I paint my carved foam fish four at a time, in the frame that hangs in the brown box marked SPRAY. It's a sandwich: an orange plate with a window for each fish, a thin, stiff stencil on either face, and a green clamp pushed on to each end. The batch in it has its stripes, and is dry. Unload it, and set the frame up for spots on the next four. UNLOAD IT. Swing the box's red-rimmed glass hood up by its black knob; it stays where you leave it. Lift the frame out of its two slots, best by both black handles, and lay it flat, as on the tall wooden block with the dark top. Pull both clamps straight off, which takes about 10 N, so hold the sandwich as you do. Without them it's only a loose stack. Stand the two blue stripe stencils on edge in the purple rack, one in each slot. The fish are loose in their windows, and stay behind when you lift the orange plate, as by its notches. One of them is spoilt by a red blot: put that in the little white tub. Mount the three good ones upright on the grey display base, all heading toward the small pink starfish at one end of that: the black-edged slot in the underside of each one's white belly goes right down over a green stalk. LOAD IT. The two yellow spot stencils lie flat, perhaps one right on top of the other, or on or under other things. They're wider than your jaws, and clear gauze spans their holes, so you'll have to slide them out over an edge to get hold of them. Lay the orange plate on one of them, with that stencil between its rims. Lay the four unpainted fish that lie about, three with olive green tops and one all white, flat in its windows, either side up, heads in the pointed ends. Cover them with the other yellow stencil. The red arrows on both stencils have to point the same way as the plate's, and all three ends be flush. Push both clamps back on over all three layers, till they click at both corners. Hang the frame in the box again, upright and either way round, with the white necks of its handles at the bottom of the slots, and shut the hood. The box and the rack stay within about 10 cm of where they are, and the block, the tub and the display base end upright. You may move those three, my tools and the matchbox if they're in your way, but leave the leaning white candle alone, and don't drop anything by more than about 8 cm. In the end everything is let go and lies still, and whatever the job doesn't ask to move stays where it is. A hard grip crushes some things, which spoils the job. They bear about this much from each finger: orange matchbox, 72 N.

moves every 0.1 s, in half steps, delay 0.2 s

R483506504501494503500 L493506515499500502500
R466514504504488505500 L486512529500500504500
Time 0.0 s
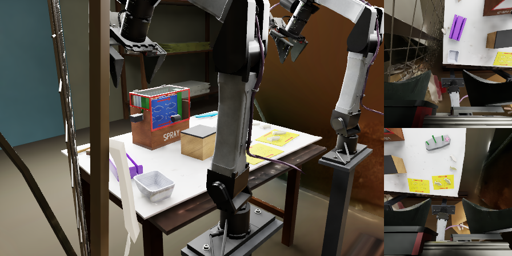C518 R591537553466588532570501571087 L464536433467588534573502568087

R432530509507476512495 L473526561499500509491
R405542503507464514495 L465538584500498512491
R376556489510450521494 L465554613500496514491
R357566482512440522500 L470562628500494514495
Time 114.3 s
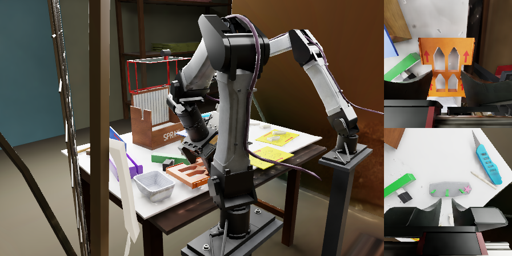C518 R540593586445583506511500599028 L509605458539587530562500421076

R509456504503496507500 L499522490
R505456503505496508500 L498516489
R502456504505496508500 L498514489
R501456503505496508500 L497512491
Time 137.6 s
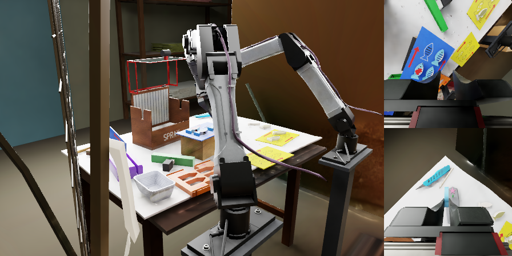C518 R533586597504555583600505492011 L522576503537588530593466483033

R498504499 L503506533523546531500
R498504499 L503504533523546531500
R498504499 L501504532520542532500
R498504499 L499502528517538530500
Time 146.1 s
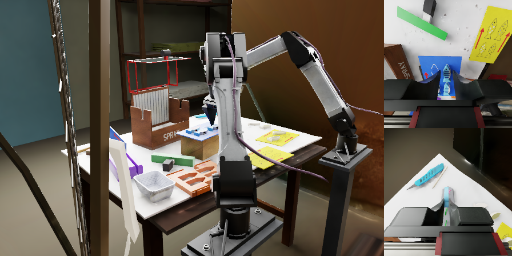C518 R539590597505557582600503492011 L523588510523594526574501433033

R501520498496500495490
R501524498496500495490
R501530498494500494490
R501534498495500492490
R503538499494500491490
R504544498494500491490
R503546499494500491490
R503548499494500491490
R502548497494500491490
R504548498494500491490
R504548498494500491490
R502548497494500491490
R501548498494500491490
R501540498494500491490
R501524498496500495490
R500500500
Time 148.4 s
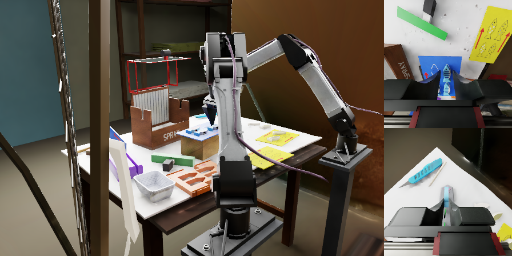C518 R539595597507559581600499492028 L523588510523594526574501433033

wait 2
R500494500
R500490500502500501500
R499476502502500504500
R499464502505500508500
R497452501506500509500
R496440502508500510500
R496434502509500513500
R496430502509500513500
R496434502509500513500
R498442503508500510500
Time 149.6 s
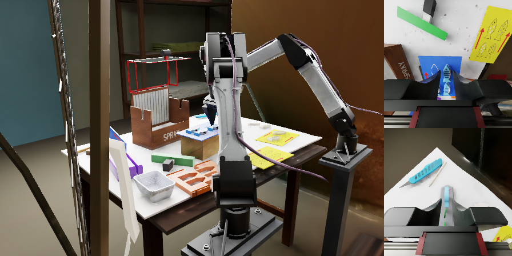C518 R539594597507559581600499492028 L523588510523594526574501433033

R499448502506500509500
R499450502506500509500
R499450502506500509500
R499450502506500509500
R499456502506500509500
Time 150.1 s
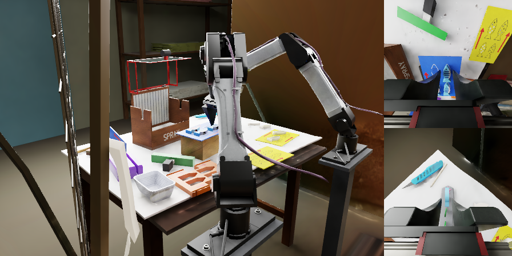C518 R539592597506558581600501492028 L523588510523594526574501433033

R499474502
R500494500
R500506500
R500508500
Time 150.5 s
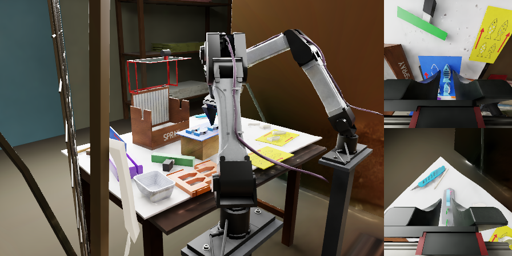C518 R539586597504556583600505492028 L523588510523594526574501433033

R500508500
R501508498
R501508498
R500506500
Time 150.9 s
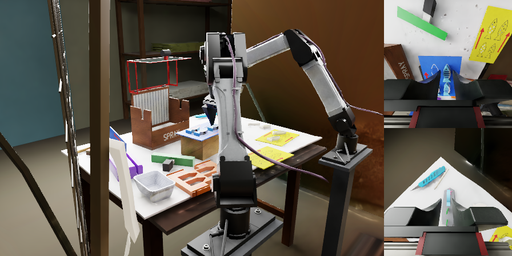C518 R539586597503556583600505492028 L523588510523594526574501433033

R500504500
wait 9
L500500500498500499479
L500500500498500499479
L499500502500500500488
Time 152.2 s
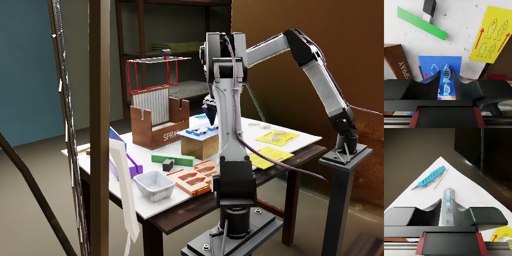C518 R539586597504556583600505492028 L523588510523594526574501433024

L499500502500500500492
L499500502500500500492
L501500503500500500492
L499492502
L499482502503500499490
L500472504508500498490
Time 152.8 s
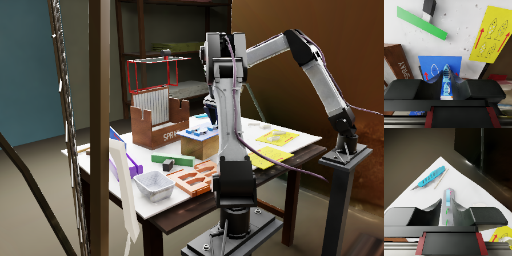C518 R539586597504556583600505492028 L523587510523594525574500433021

L500464504512500500490
L500462493505486492490
L499462480498472484490
R498488489502496494500 L504464460487450472490
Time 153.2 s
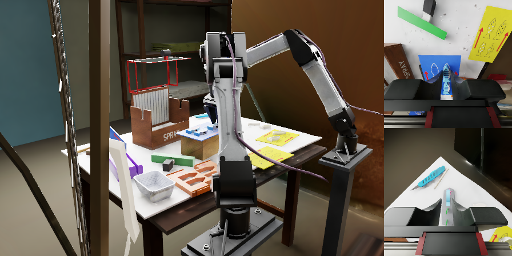C518 R539586597504556583600505492028 L523585510523594527575501434021

R495474475503490488500 L504468443478434464490
R494442453508482477500 L506468432471420457490
R493410434513474468500 L511466431467412455490
R491366404521462456500 L515464436463408454490
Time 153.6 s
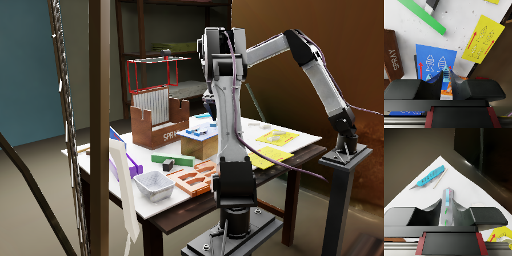C518 R540586596505556583600499495028 L523581503527593525589486457021

R496334388525454450500 L515464443461406453490
R497342376529448440500 L510468454462404456490
R494364372529444433500 L504470460461402458490
R492398369529442426500 L495474471459402460490
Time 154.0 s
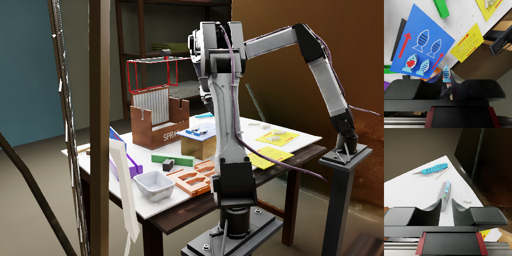C518 R536568578496549587595475519028 L524577494534591522593464505021

R492416369529440421500 L486476477458402461490
R494424370531440422500 L474484488459402464490
R494424372533440424500 L466492494458400466490
R497426372535442427500 L457496501458400468490
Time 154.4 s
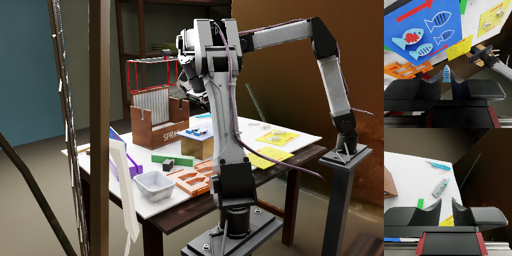C518 R531558555482542589566438543028 L521574490538590521571457555021

R497430372538442430500 L450500501457400467490
R498436370541442429500 L451502502462410471490
R500438371543442430500 L454508501464418472490
R500448371546442432500 L468510501469436478490
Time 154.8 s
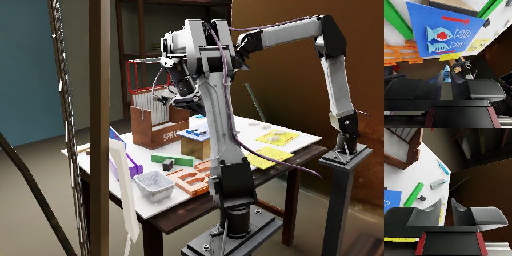C518 R527552533467538586521414546028 L512574491538589524529464589021

R500458371547442435500 L477510499475450479490
R499478369548442433500 L488512500484468485490
R496492366547442435500 L495514497488482490490
R489532369543444433500 L500514493489490491490
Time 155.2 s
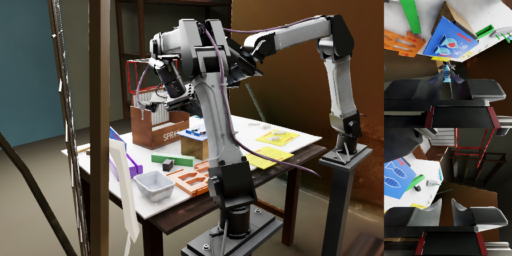C518 R524549509451535580475407526028 L507573492538589526501472596021

R482572369541446429500 L500514493493494493490
R478598390538454434500 L499514494494496494490
R479602408531458441500 L500514493493496493490
R477570459519472463500 L499514494494498494490
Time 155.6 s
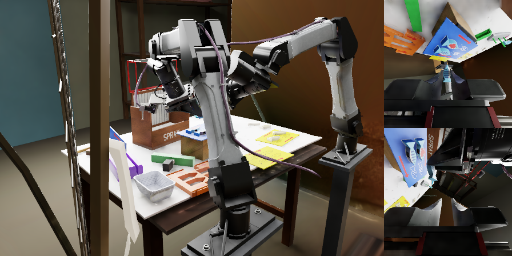C518 R521558488441539571441420495028 L507574492538589525498474596021

R473540497510484480500 L499512497
R483518508508492488500 L500512500
R492508509507496490500 L500510500
R498508503504498493500 L500508500
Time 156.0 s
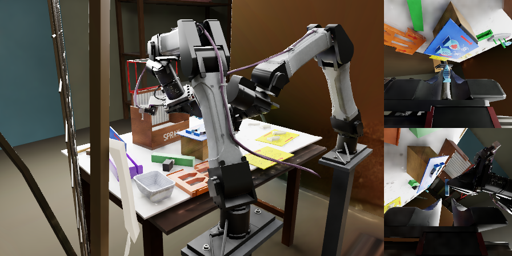C518 R517567483438542567432428482028 L507574492540588525497475597021

R501508498
R501506498
R501506498
R501506498
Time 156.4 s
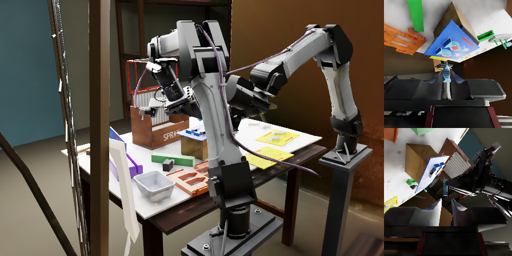C518 R517567484439542567431430481028 L507575492540588524496476597021

R501504498
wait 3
R498504503
R496506507
R489510514
R484510521
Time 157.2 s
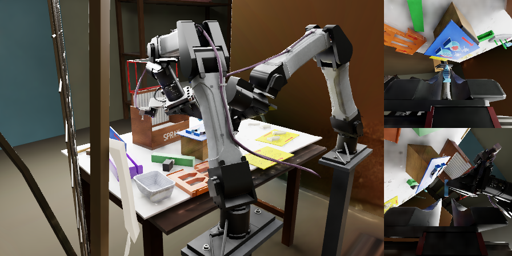C518 R517569484439543567430431480028 L507575492540588524496476597021

R486508522
R488508518502500497500
R489508514
R486508515
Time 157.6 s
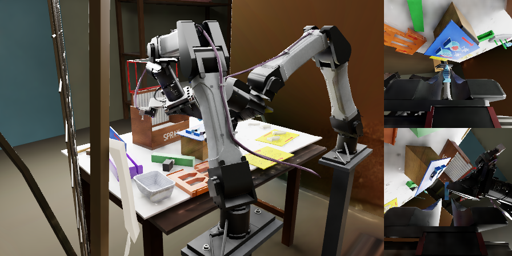C518 R515570487439543567431431481028 L507575492540588524496476597021

R487508516
R487506516
R489506514
R492504512
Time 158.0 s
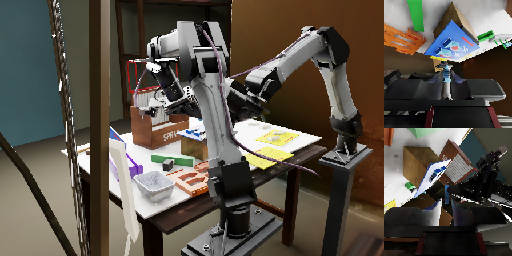C518 R513572488439543567430431480028 L507575492540588524496476597021

R496502507
R497500505
R498498503
R498498503
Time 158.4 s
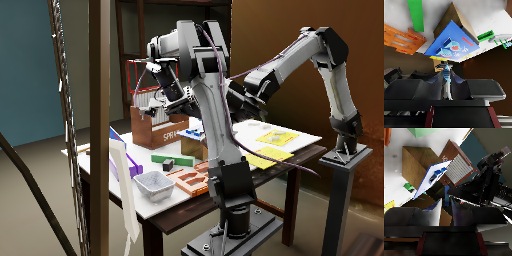C518 R513572489439543567430432480028 L507575492540588524496476597021

R498498503
R498498503
hold
hold
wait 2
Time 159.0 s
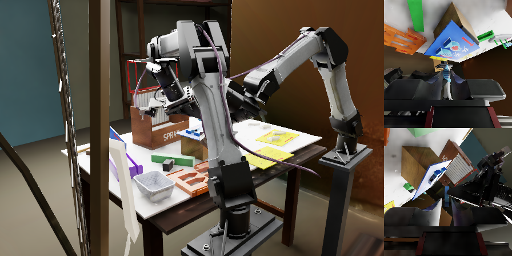C518 R512572490439543567430432480028 L507575492540588524496476597020

R500500500500500500479
R500500500500500500479
R500500500500500500489
hold
hold
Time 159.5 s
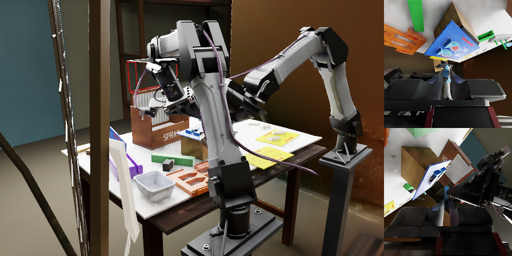C518 R512572490439543567430431480011 L507575492540588524496476597021

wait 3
L500498500500500500517
L500498500500500500517
L500498500500500500513
hold
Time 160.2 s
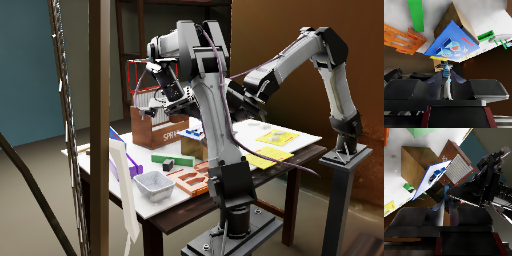C518 R512572490439543567430431480011 L507575492540588524496476597036

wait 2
L496492500
L494486498
L488476500
L485470505505500503500
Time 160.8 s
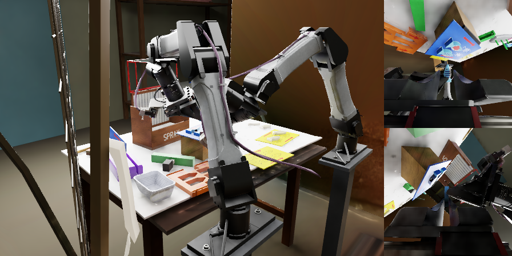C518 R512572490439543567430431480011 L507575490541589522496478598036

L485470505508500503500
L488474504507502504500
L491476503505502503500
L490474505507502504500
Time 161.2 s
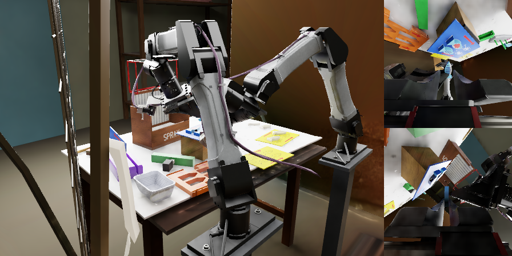C518 R512572490439543567430432480011 L506572489541589521495479598036

L487476506507502504500
L488480504505500503500
L491486506505500503500
L496490507
